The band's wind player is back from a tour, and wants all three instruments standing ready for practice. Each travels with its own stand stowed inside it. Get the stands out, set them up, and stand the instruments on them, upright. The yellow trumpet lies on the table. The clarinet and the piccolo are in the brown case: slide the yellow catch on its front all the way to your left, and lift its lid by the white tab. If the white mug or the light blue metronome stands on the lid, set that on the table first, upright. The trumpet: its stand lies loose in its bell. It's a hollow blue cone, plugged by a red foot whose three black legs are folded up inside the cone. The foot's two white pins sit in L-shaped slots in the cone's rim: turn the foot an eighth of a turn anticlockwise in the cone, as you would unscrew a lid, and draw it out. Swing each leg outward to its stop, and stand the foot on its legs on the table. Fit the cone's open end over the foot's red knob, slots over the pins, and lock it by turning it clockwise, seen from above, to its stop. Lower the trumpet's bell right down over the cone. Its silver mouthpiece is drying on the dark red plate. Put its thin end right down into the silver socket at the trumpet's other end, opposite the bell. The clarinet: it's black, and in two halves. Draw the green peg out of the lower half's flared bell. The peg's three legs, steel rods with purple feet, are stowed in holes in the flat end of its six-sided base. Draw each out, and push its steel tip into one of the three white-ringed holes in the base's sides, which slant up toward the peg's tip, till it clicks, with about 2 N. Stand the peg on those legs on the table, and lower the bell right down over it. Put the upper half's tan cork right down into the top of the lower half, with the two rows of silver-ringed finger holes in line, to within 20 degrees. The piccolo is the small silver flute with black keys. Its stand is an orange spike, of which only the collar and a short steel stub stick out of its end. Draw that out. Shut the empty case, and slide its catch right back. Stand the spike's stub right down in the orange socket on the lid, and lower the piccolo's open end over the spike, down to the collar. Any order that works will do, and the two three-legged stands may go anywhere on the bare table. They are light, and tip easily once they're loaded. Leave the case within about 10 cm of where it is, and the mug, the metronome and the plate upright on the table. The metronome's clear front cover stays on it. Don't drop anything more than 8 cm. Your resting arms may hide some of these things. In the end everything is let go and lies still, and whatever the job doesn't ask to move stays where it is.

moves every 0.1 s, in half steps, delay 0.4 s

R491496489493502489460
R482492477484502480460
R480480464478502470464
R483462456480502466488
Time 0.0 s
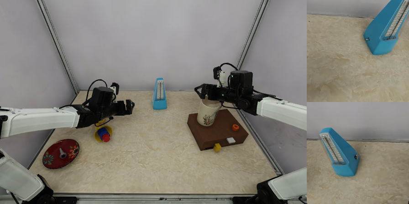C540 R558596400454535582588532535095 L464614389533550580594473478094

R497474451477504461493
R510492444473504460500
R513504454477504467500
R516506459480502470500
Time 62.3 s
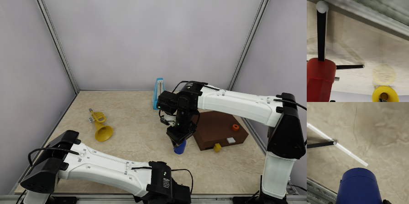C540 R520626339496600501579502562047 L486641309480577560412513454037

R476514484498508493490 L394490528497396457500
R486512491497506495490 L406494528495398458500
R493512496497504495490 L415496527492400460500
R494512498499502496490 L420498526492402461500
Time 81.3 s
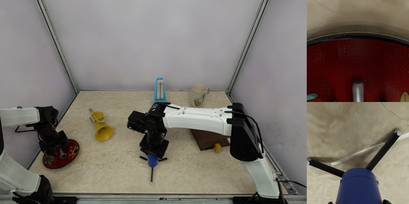C540 R499644337497600502591504459047 L388655350501600496574502567037

R503504499 L500500500500500500494
R503504499 L500500500500500500494
R503504499
R503504499
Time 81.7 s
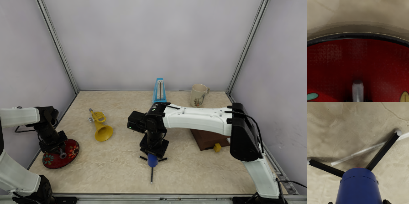C540 R499644337497600502591504459047 L388655350501600496574502567012

R503504499
R503504499
R503504499
R503504499
R503504499
R503504499
R503504499501500498534 L500468500
R503504499501500498534 L500438500
R503504499501500498532 L518416508501500496490
R495494503 L534402524506500494490
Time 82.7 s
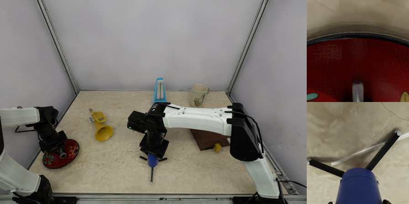C540 R499644337497600502591504459047 L388655349501600496574502567012

R497494503 L570408530503500484490
R497494503 L602420528498498474490
R497466501503500503500 L622426526492494468490
R497436501504500508500 L628430526489490465490
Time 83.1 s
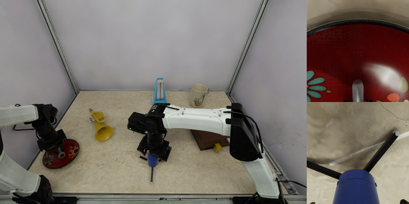C540 R500645336498600502591503459079 L389648350502600495574502567012

R497406503505500510500 L631432525487488464490
R487380506509500518500 L633432525489486465490
R480362508511500523500 L635430526489486465490
R486358504511500523500 L635428530489486465490
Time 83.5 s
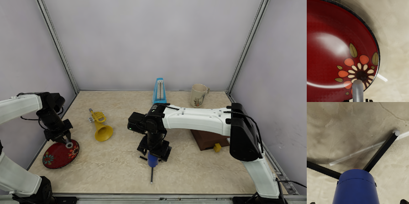C540 R501645336500600501591501460079 L404638355514599493575494565012

R490362505514492522471 L637428531487486464490
R490372505518484521471 L638428529487486462490
R489392520531462515481 L639428527487486462490
R487408534540444511500 L639426525487488462490
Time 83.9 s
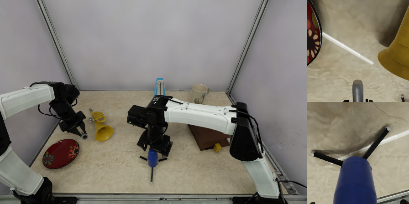C540 R500635337497600502591504460079 L420631359527596490573487567012

R482416549550430508500 L641424526485488463490
R475422555556420504500 L641424526485490461490
R470416564560414503500 L640424523485490461490
R465410568563412502500 L638424523484490461490
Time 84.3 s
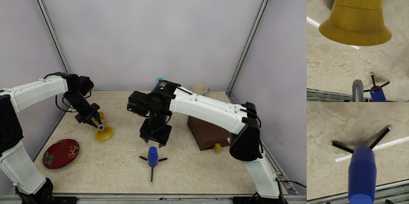C540 R499619340491599510595512471051 L442622364543589486567479571013

R460404571565412501500 L628426520485492463490
R456398574568412499500 L620430519487494464490
R451396572570412498500 L597440511489494471490
R447394571571412496500 L579444509492496474490
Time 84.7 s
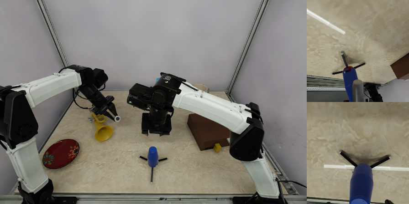C540 R497613346488596525599509512050 L460615369556581482561474575013

R441396571568416497500 L555454506496498480490
R434394571567418501500 L537460504499500483490
R436400565559432505500 L525468502503500486490
R440408554552444509500 L523470501504500487490
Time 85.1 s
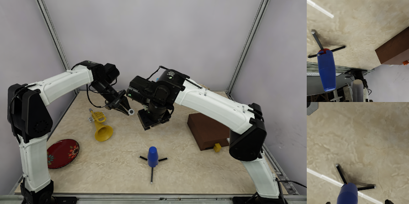C540 R492607353481590540584494554050 L474610371565573478556474579013

R450418536538464513500 L523470501504502487490
R458426524528478518500 L523470501504502487490
R467432516521490520500 L519472500504502489490
R472434514518496523500 L515478501505502491490
